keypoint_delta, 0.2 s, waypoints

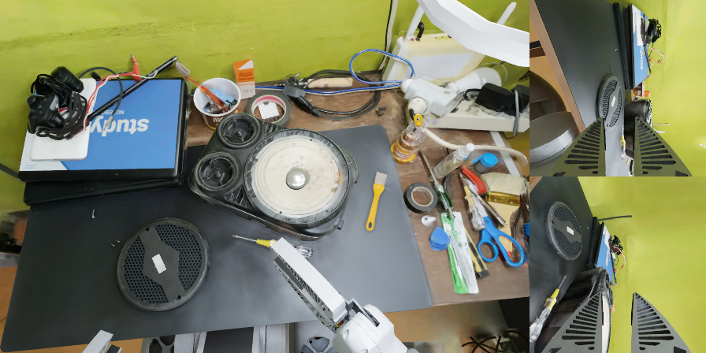R 6 474 95, -64 11 76, -1 -99 14, 48. L -264 563 -22, 27 36 89, 12 -93 34, 49. Camera 652, -4 91 42, 100 4 0

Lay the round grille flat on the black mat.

R500500500500504499500496500 L501494496500498502499506497
